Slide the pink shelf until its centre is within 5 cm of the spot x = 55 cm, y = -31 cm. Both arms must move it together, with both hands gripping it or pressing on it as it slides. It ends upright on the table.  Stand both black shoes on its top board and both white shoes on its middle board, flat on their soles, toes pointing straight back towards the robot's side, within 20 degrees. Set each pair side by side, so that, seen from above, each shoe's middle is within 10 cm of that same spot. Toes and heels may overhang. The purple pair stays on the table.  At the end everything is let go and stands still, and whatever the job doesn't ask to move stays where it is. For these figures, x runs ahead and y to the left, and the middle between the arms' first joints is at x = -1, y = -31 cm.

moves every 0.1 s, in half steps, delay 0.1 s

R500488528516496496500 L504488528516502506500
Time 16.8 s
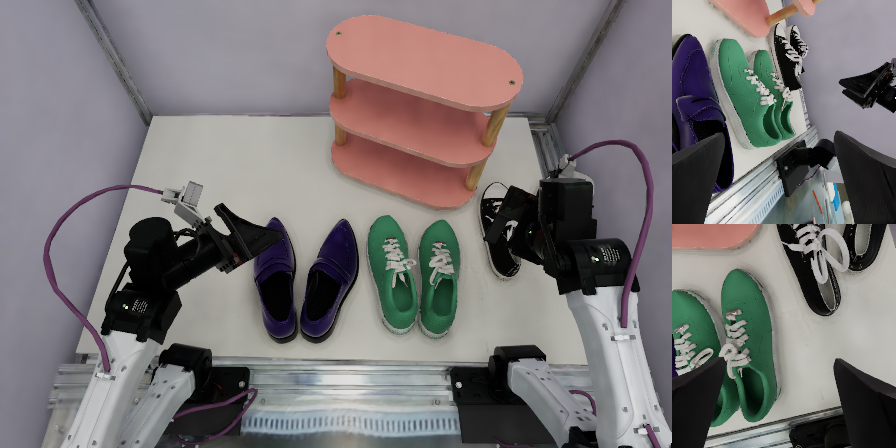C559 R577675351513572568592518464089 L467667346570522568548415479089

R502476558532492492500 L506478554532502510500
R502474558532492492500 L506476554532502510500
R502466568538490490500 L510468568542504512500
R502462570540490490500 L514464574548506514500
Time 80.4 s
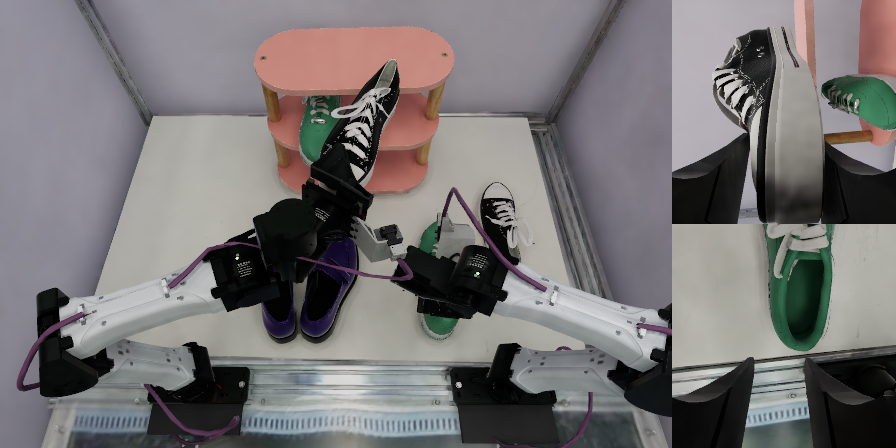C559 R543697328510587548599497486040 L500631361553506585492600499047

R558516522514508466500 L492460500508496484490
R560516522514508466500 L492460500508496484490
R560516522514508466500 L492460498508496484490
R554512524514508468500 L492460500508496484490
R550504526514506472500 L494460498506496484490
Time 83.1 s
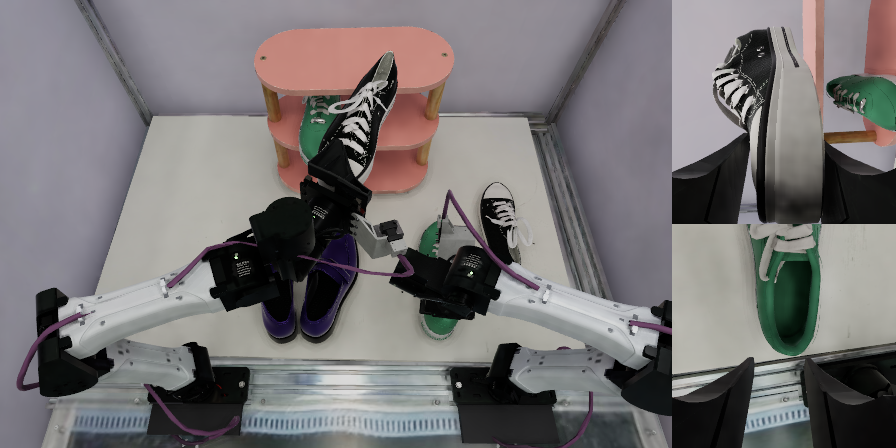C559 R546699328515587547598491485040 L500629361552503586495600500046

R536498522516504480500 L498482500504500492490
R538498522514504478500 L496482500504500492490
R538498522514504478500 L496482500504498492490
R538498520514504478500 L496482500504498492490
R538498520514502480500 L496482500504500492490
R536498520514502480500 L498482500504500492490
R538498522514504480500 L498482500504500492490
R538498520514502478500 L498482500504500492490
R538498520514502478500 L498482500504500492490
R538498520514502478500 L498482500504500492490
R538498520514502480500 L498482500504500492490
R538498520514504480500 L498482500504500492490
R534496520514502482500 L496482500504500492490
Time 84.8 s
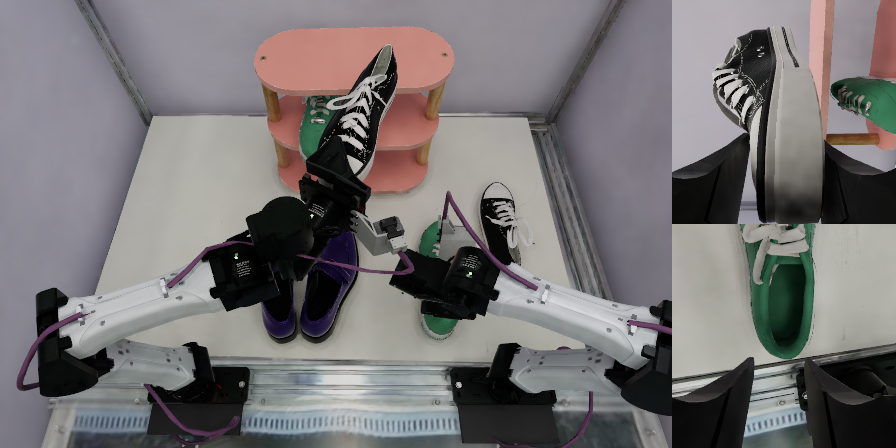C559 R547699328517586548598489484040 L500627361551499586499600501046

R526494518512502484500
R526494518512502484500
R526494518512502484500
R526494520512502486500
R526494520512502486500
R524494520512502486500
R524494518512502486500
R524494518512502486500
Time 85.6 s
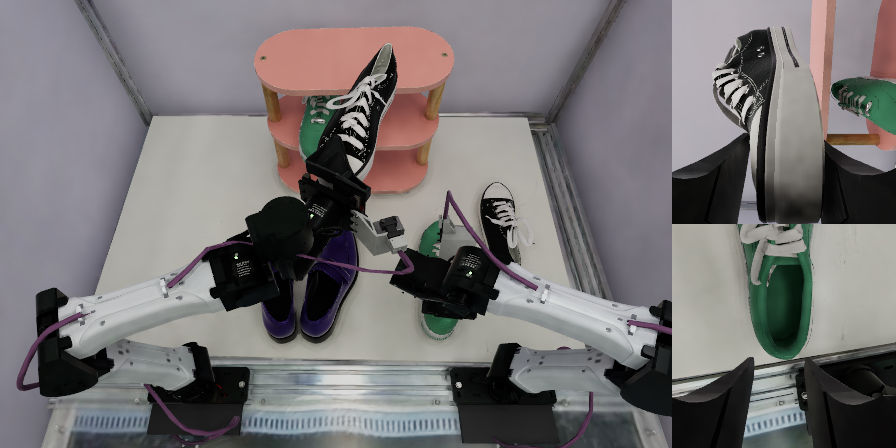C559 R547699328518586548598489484040 L500626361551499586499600502046

R524494518512502486500
R524494518512502486500
R524494518512502486500
R522494516512500486500
R518496514510500488500
R514498510508500492500
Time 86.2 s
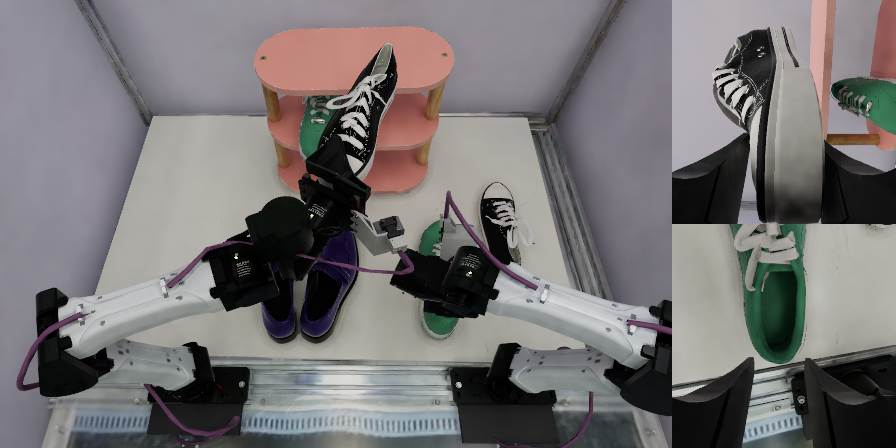C559 R549699329521584551598486483040 L500626361551499586499600502046

R510500508506500494500
R508500506504500494500
R506498506504500496500
R506498506
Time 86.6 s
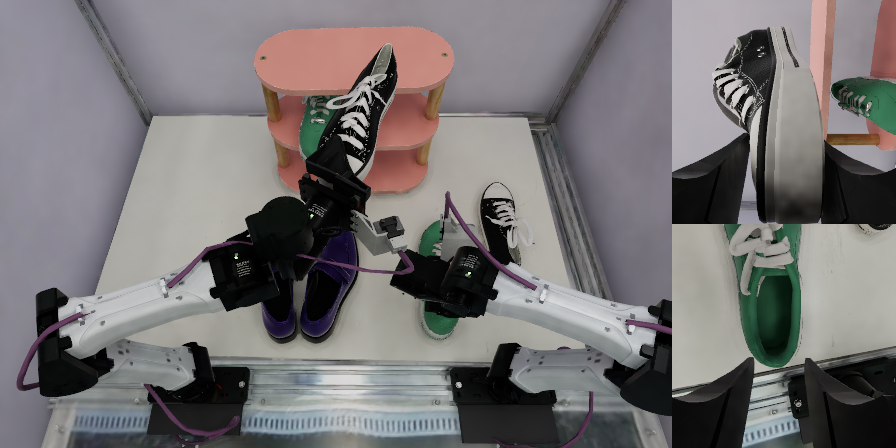C559 R550699330522583551597485483040 L500626361551499586499600502046

R506498506
R506498506
R508508514506492498500 L498506506494498504490
R510516520506482500500 L500512512490496506490
R516534528506480502500 L500506530488492506490
R514542536508478506500 L504500548486490504490
R506552540508482508500 L500500576488486502490
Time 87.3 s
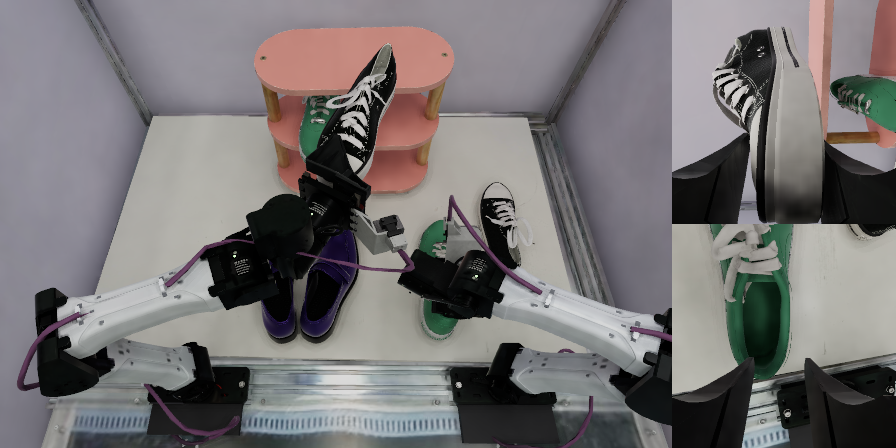C559 R555704332522582553598483486040 L499625363549501587498600500046

R496558540508484508500 L498510590490484502490
R484548536508486510500 L500516580492488502490
R480544532506488510500 L496520580492486502490
R482542530506492512500 L492516580494486500490
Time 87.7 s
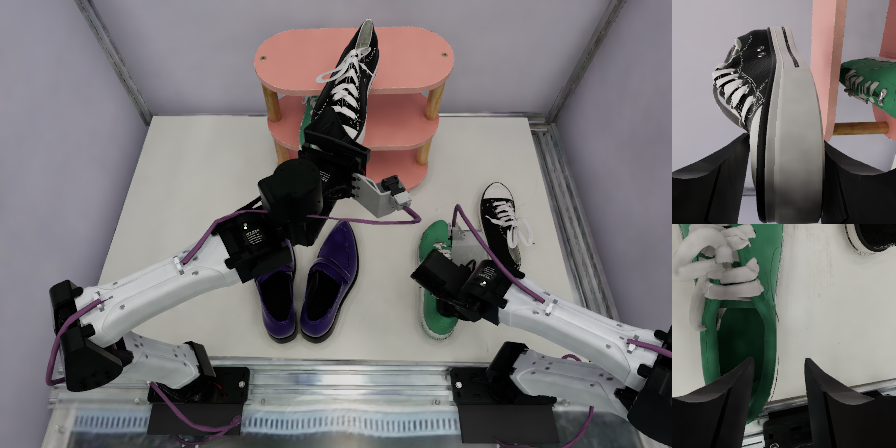C559 R559713335522581554598481489040 L497626376539503592497600497046

R486544528504494510500 L486510588496484496490
R484534522502494510500 L488508568496488496490
R484526518502494508500 L488508568498486494490
R486522514502494508500 L488504572500486492490
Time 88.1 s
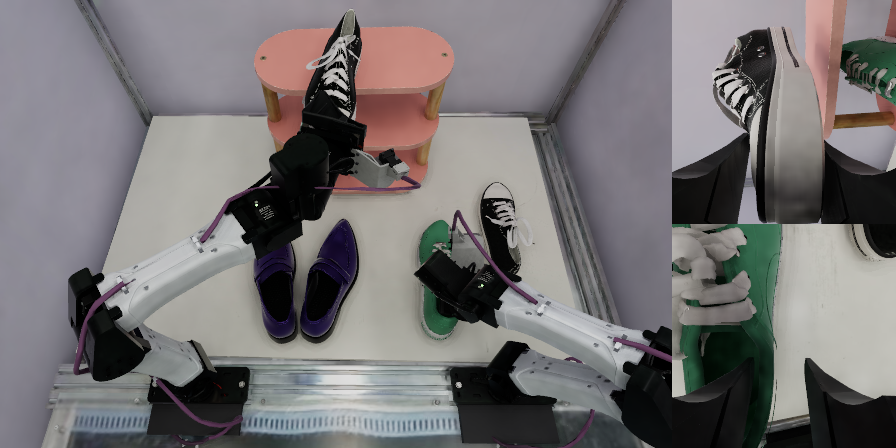C559 R560720337522581554598482488040 L493629387530506595495600495046

R492528510500496506500 L482504586502482490490
R492522506498496506500 L476512596500480492490
R490516504498496506500 L476520594500480492490
R488510502498494506500 L482516576500484492490
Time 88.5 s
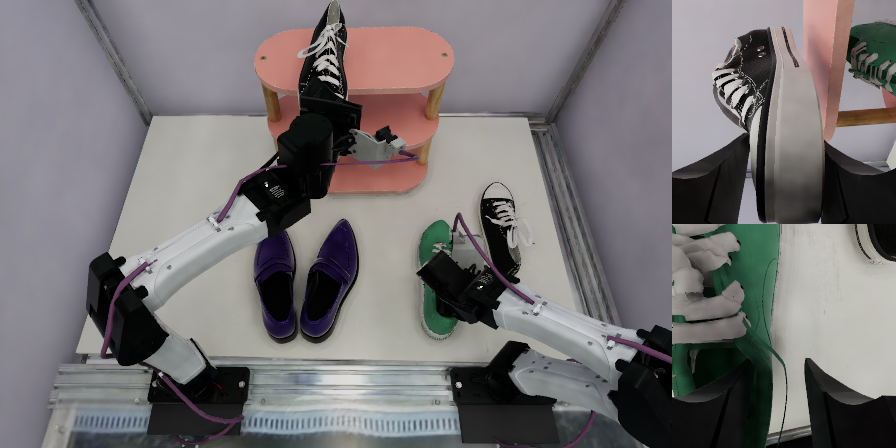C559 R562723338523581554597481487040 L489632400520507598495600494046

R486506502498494506460 L488518564498488492490
R486506502498494506460 L490520556498490492490
R490506500498496504474 L494522544496492492490
R496504500500498502490 L496530534494494494490
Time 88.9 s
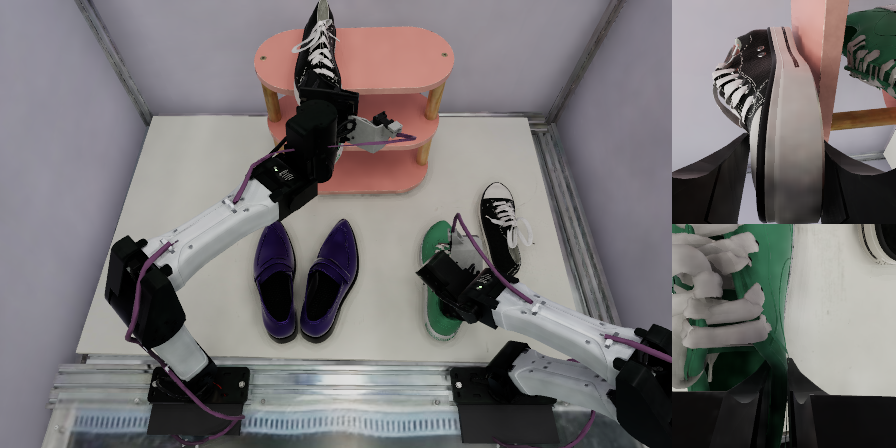C559 R561723338521582554598482489010 L487636408514509599495599492046

R502490502504500498490 L500536522490498498490
R508476502508504496490 L502542516488498500490
R504448508518500496490 L502550516486498502490
R502418518528500498490 L504558518484498504490
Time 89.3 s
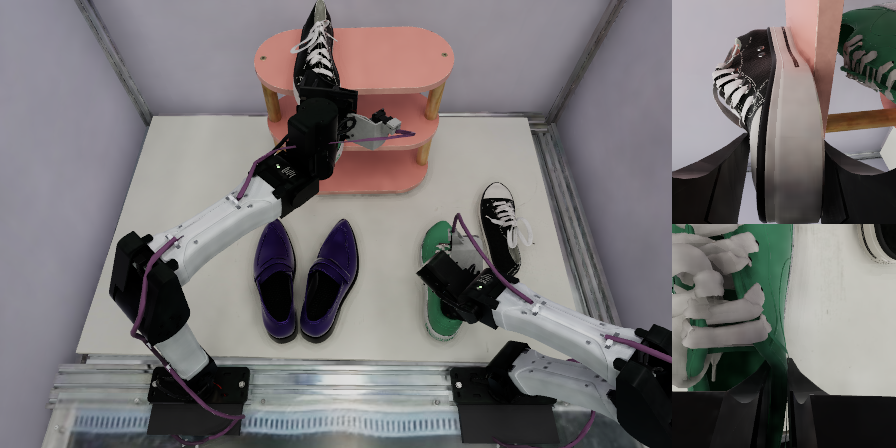C559 R562723337522582553597481488010 L487637409513509599496600491046

R494410528532498500490 L504562518484498506490
R470392546538488508490 L502562516482498506540
R452386556542480512490 L500564512482498508540
R450398554538476512490 L500564512482496508540
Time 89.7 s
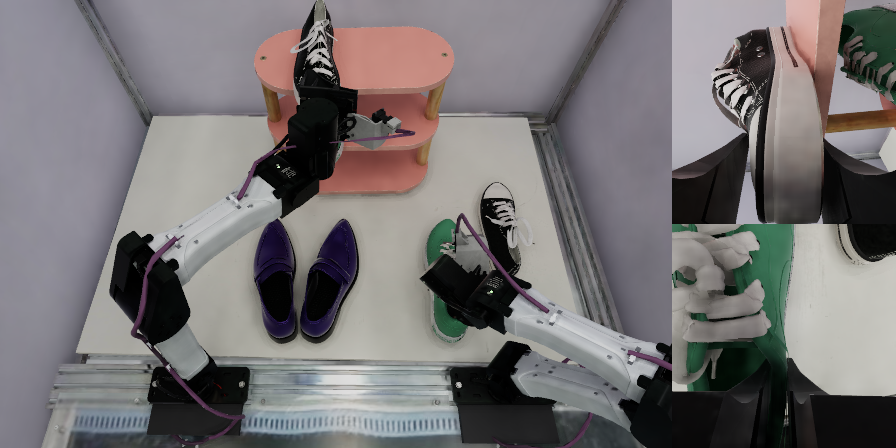C559 R562715336520578560598480493010 L487637409513509599496600491082

R446404554534466514490 L496564490482494508506
R444410552532458512490 L494562468484492508500
R440412552530452514490 L498564440484498510500
R430412552528450518490 L502558414484502510500
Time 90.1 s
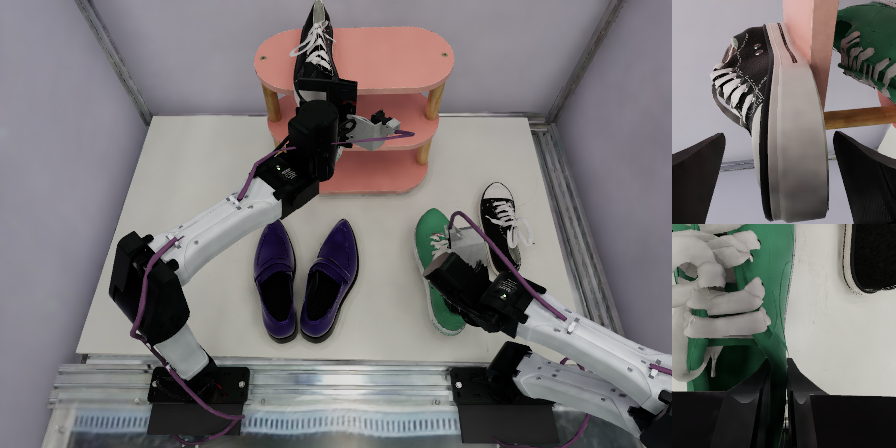C559 R559708338510574566597479510010 L486640407511511599495599490088

R428414552526454522490 L506542412486506508500
R428412552528452522490 L510542414488514508500
R426408552528448524490 L512556416486522510500
R428408550530454526490 L512572434482522514500
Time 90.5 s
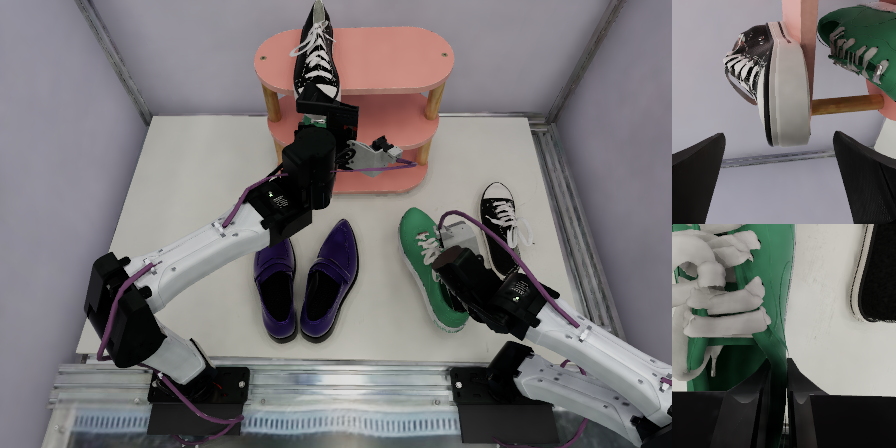C559 R556706339497575566593478529010 L487638392518509598495600492088

R424400554532448526490 L514578436482534518500
R420392556534442526490 L516584436480544520500
R420384558534436526490 L514600426478556524500
R420378560538432526490 L518600420478562524500
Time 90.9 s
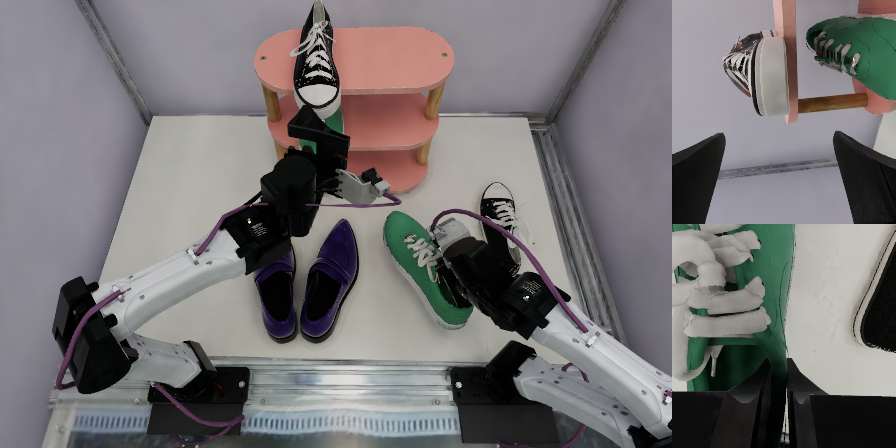C559 R554702341481575563584479550010 L485641380536510593493599493088

R424386554538444526490 L522594442480548524500
R424386554538440526490 L522606442478550526500
R426386552538436524490 L520618440476552530500
R428382554536430524490 L512630428474560532500
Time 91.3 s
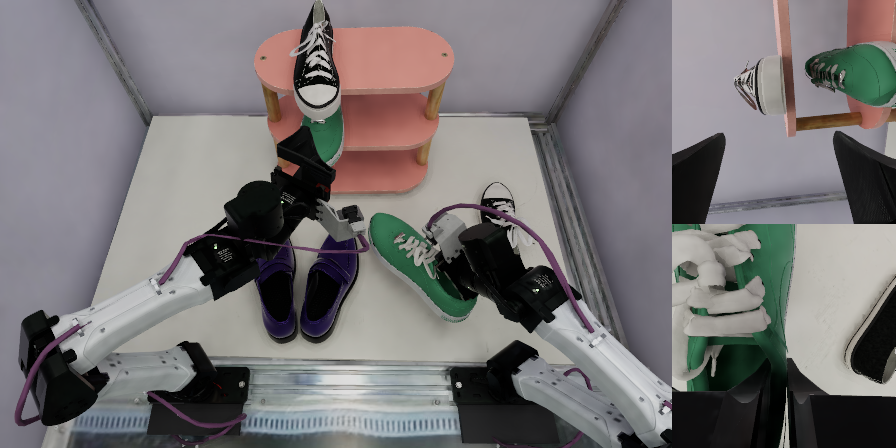C559 R551699343468574559574480564010 L486644372554510584490599495088

R432378556538426522490 L504620418476562530500
R432386550536422518490 L506612412478566526500
R434392542532418516490 L510618408478568528500
R434398534530416516490 L512622404478570528500
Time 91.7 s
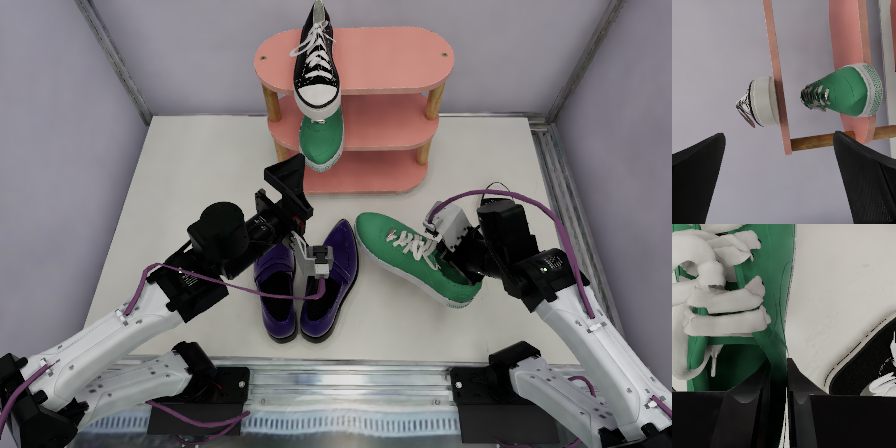C559 R550693348455574550556479580010 L483647360573509567486599502088

R436400530530416518490 L514622400478570530500
R436400528530418520490 L514620394478572530500
R436404526528418522490 L516618392478572530500
R440414520526434524490 L518614418474556528500
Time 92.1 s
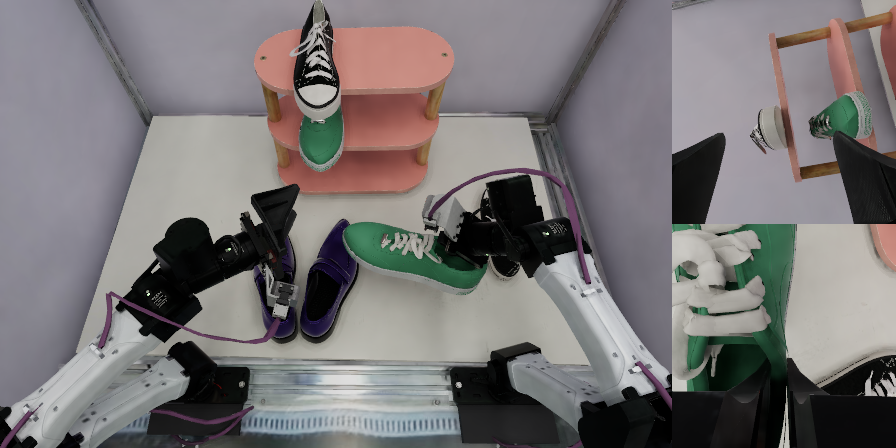C559 R548688351443575535530479593010 L481649347588510546482598513088

R440418516524436524490 L516612426472550526500
R440418512524436524490 L512612434472544526500
R444420510522446526490 L504606448470534524500
R442420514520444528490 L502596460470526520500
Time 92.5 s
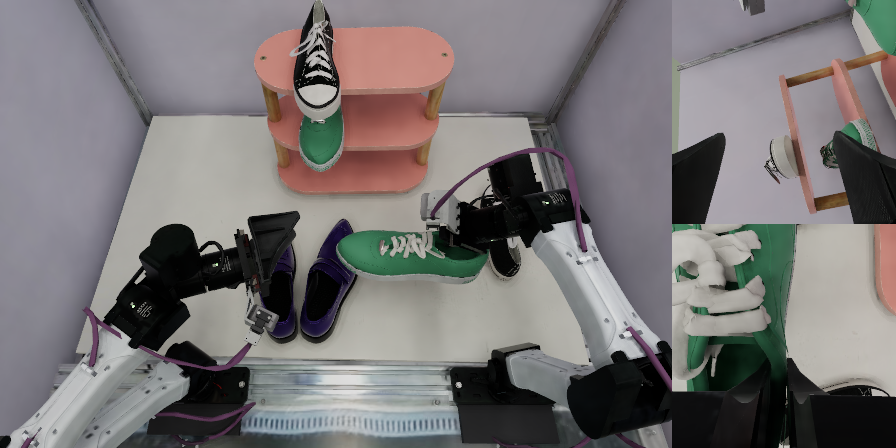C559 R546684353437575522508478597010 L481651338595512529481596522088

R442422510518440528490 L504592470468520520500
R444424508516448528490 L504590480466514518500
R444428512516456530490 L504586486466510518500
R448432506514464530490 L504584490464506516500
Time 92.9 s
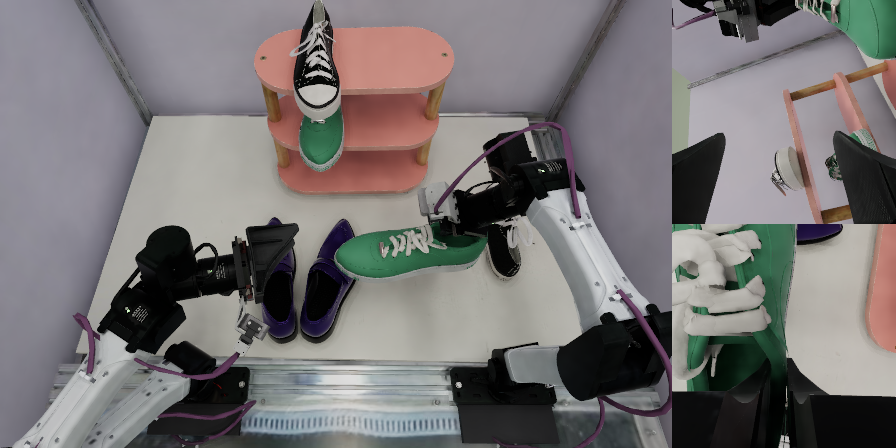C559 R544682356435575511489477597010 L481652335596513524481595525088

R450430506512466530490 L502584494464504516500
R448432510512470530490 L502584494464504516500
R450436510512474530490 L502584496464504516500
R450438508510478530490 L504584496464504516500
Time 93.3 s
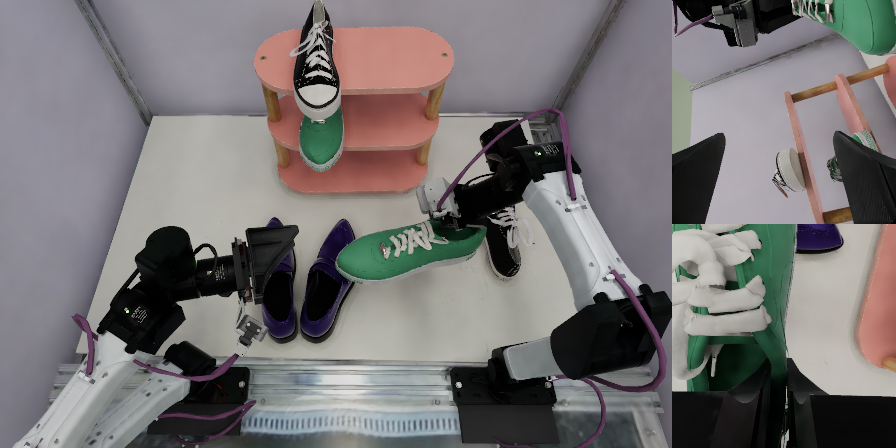C559 R543680357434575505479476595010 L481652335596513524481595525088

R450436510510482532490 L504586496464504516500
R452440506508484532490 L502586496464504516500
R454442502508488532490 L502586496464504516500
R456444498508490532490 L502584496464504516500
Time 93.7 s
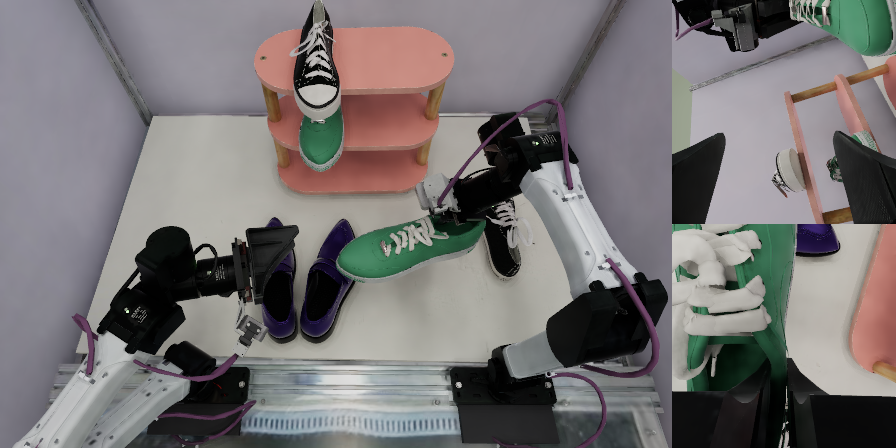C559 R543679359434575502475475594010 L481652335596513523481595525088

R456444496508490532490 L504584498464504516500
R456444498508490532490 L502584498464504516500
R454444498508490532490 L502586498464504516500
R454444498508492532490 L502586498464504516500
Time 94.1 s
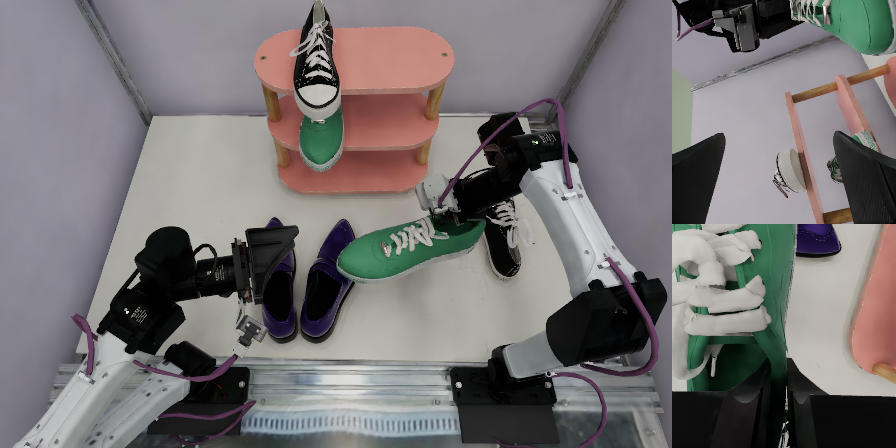C559 R543679359434575502475475593010 L481652335596513523481595525088

R454444498508492532490 L504586498462504516500
R456444498508492532490 L504586498462504516500
R456444500508492532490 L504586498462504516500
R456444500508492532490 L504586498462504516500
R456444498508492532490 L504586498462504516500
R456444498508492532490 L504586498462502516500
R456444498508492532490 L502580498464502516500
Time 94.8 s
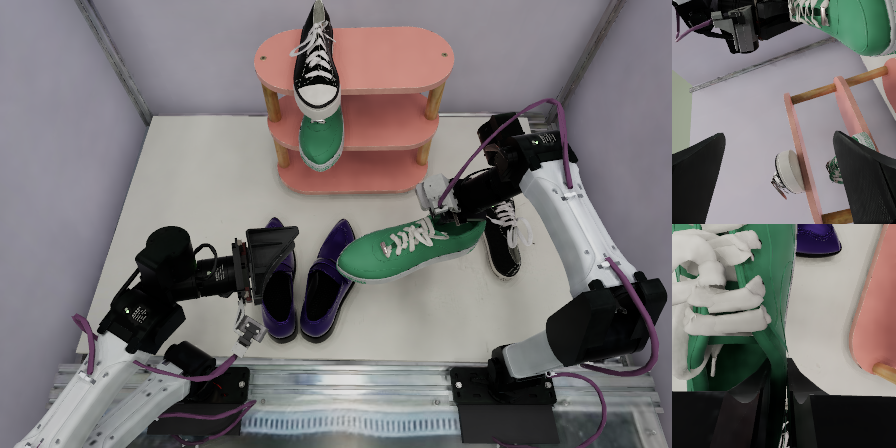C559 R543679359434575502475475593010 L482655335596515522480595523088

R456444498508492532490 L500564498470502514500
R456444498508492532490 L500548494476502510500
R458448498506492532490 L500544494478500510500
R462456496504492528490 L500542494480500508500
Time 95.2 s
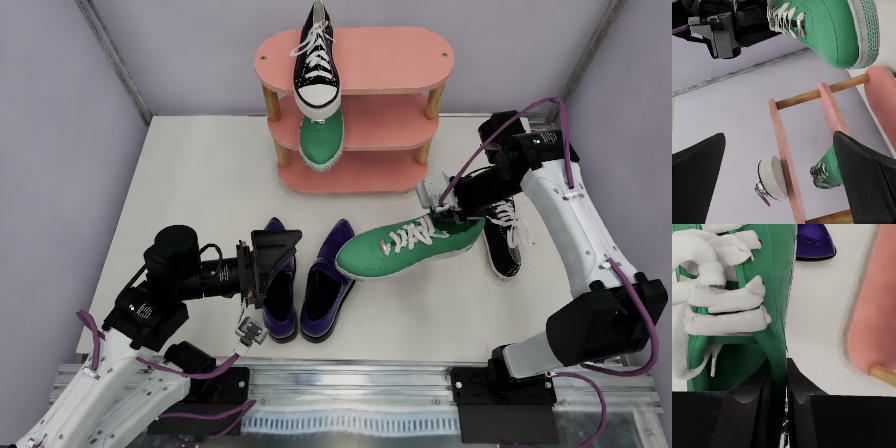C559 R541675360431572503475472593010 L482658335596518521478596519088

R468468494502494524490 L500542494480500508500
R472476492500494520490 L498542496480500508500
R474478492500496518490 L498540496480500508500
R476478492500496518490 L500538494480500508500
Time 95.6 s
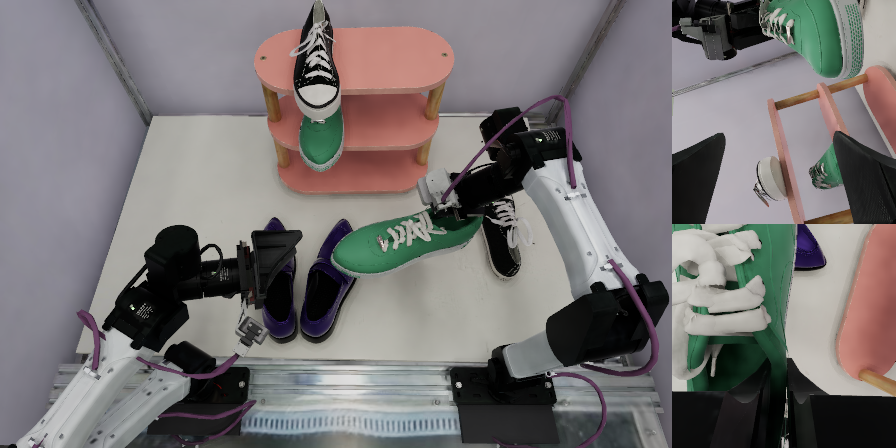C559 R541675360430571503475471592010 L482658335596518521478596519088

R476478492500496518490 L500538494480500508500
R476478492500496518490 L500538494480500508500
R476478492500496518490 L498538494480500508500
R476478492500496518490 L498538496480500508500
R476478492500496518490 L498536496482500508500
R476478492500496518490 L500532494482500508500
R476478492500496518490 L500532496482500508500
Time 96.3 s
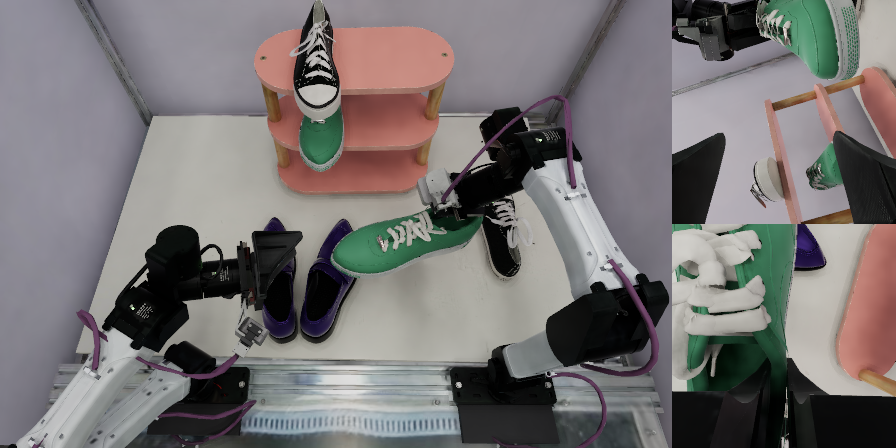C559 R540675360430571503475471592010 L482659335596519521477596517088

R478478494500496518490 L500530496484500506500
R482482494500496514490 L498528498484500506500
R486486496500498512490 L500528496484500506500
R490490498500498508490 L500528496484500506500
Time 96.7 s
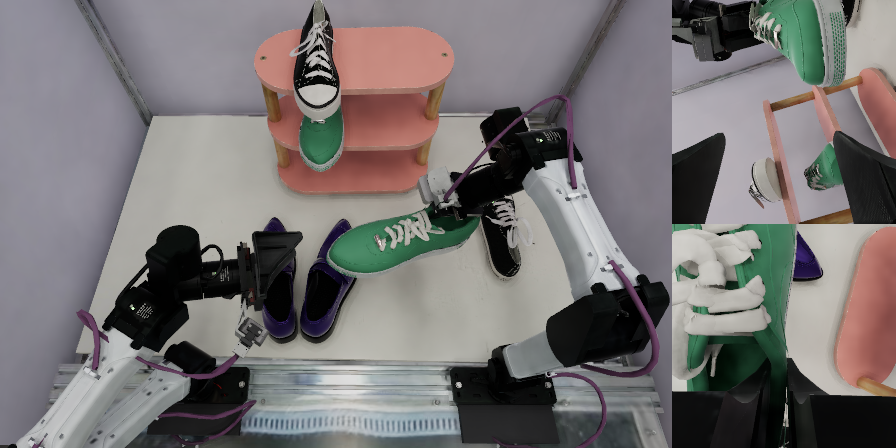C559 R539673359426568502475470592010 L482659335596520521477596517088

R492490498500498508490 L500528496484500506500
R492492500502498506490 L500528496484500506500
R492492500502498506490 L500528496486500506500
R492492498502498506490 L500528496486500506500
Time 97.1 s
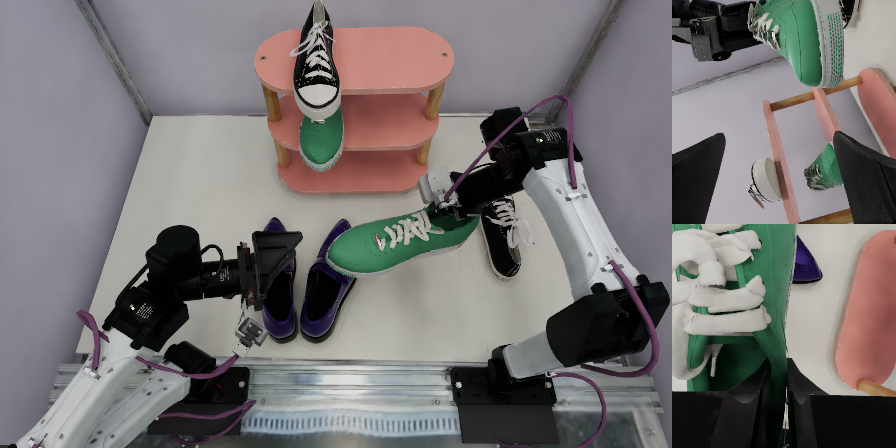C559 R538673359426567502475470592010 L482659335596520521477596516088

R494492500 L498528498486500506500
R494492500 L498528498486500506500
R494492500 L500528496486500506500
R492494500 L500528496486500506500
R492494500 L500528496486500506500
R492492500 L500528498486500506500
R494494500 L500528496486500506500
R492492500 L500528496486500506500
R492492500 L500528496486500506500
R492492500 L498528498486500506500
R494492500 L498528498486500506500
R494494500 L500526498486500506500
R494494500 L500524496488500506500
R494494500 L500522498488500504500
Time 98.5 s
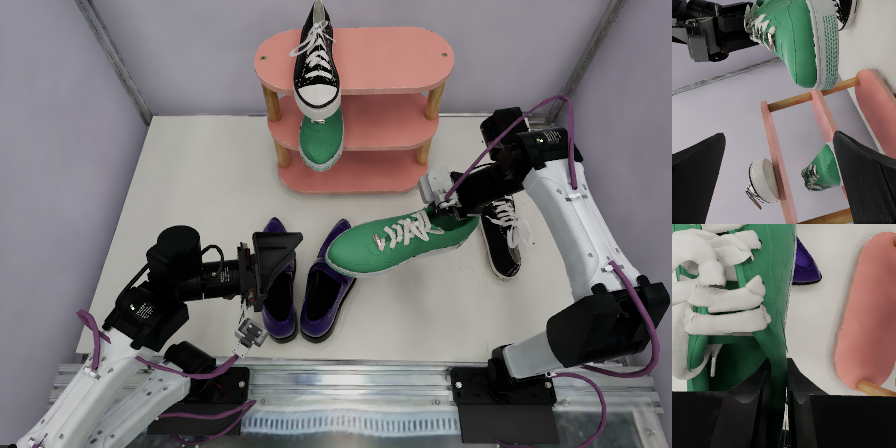C559 R538673359425567502475470592010 L482660335596521520476596515088

R494494500 L500522498488500504500
R494494500 L500520498488500504500
R494494500 L500520498488500504500
R496494500 L512514506494502498500
R496494500 L524510516500504490500
R496496500 L540522530500504486500
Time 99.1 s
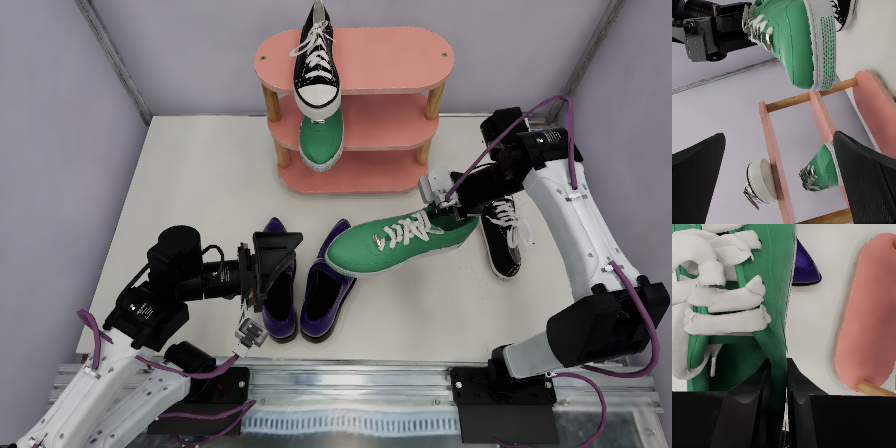C559 R538672359425566502475470592010 L482661336596520520477596514088

R496496500 L550528538502502486500
R496496500 L564528538500500488500
R496498500 L570524540502496488500
R496498500 L578512532502496490500
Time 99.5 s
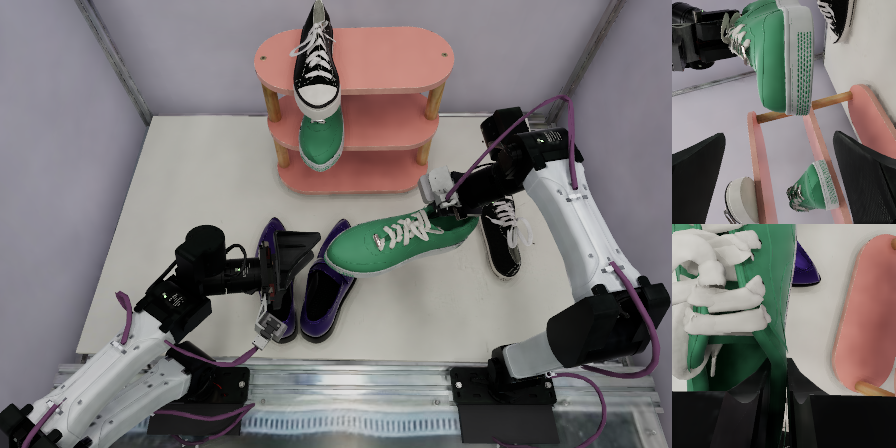C559 R538672359425566502475469592010 L493671340597519515480597511088

R498498502 L580506526504494492500
L560490520506494492500
L552490516504494494500
R496498500 L548486514504496494500
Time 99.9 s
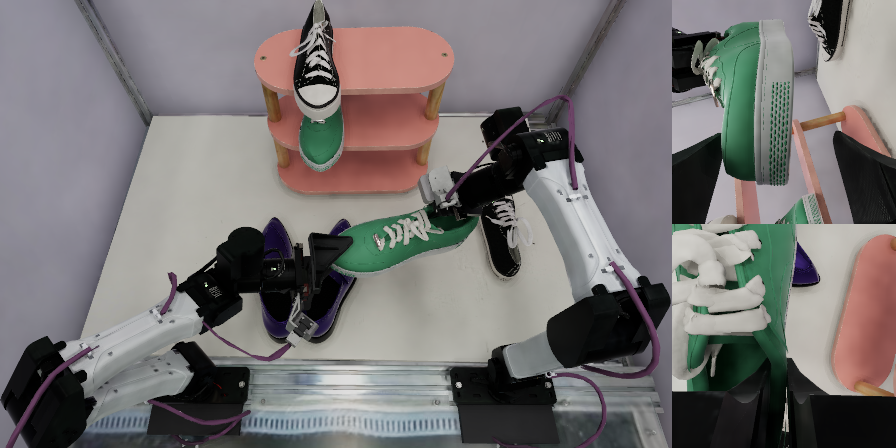C559 R538672359425566502475469592010 L503676341597520513479597510088

R496498500 L542490510
R496498500 L534490504500500498500
R496498500 L518490504498498500460
R496498498 L510488506498498500460
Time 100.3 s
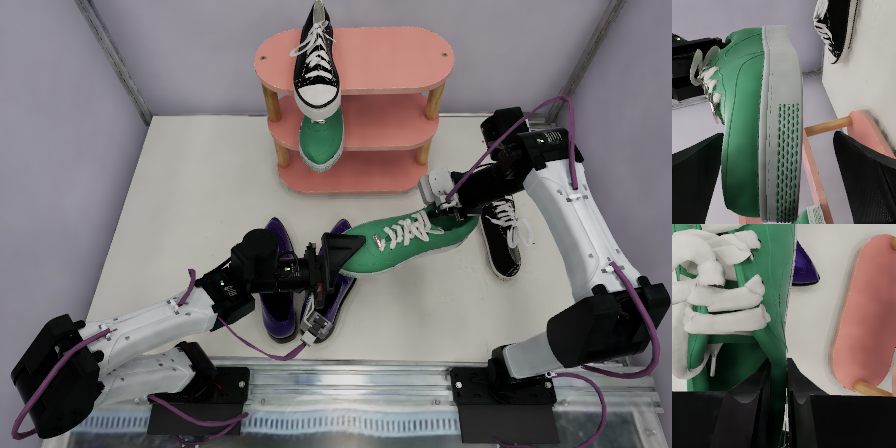C559 R538672359425566503475468591010 L508674342598516513482598513068

R496498498 L506498504496498502460
R496498498 L502516504492496506460
R496498498 L502514504492496506460
R494498498 L502516504492496506460
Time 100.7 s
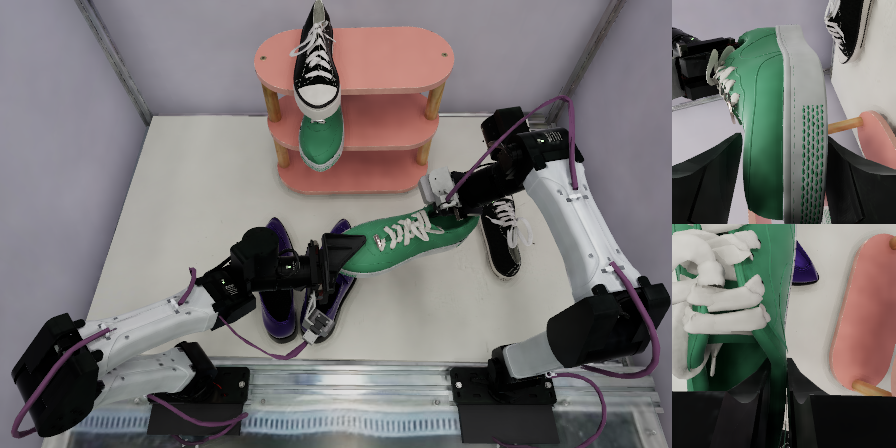C559 R538672359425566503475468591010 L509673342598516513483598513059

R494498498 L502514504492496506490
R496498498 L502514504492496506490
R498500498496502502490 L502508504494498504490
R500502498496502500490 L504500504496498502490
R506508498496500496526 L504482504502498496490
R512514498496502492526 L504462504508498490490
R522508496504500488523 L506446504512498486490
R538512494510498480500 L506416504522498478490
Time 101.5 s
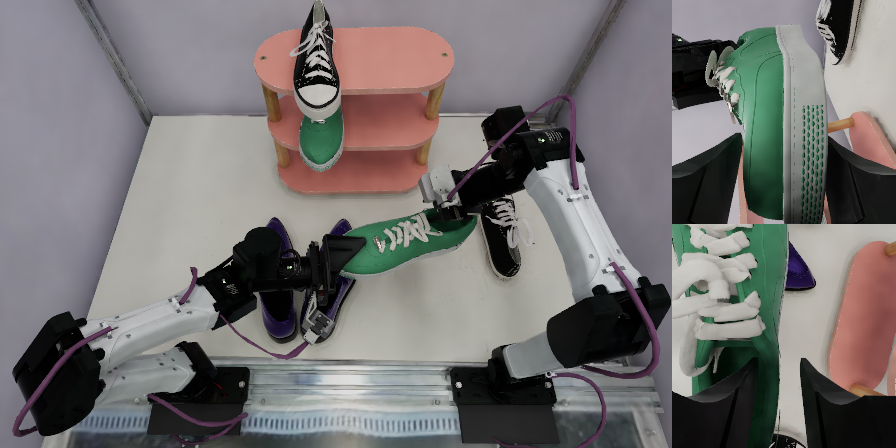C559 R537671359423564502475467591034 L508676342597519513480597510059

R556490492522498480500 L506406506524498474490
R572474492532500480500 L504404508524496474490
R582466490532512480500 L500398518524486470490
R584468486526520482500 L496394526524476466490
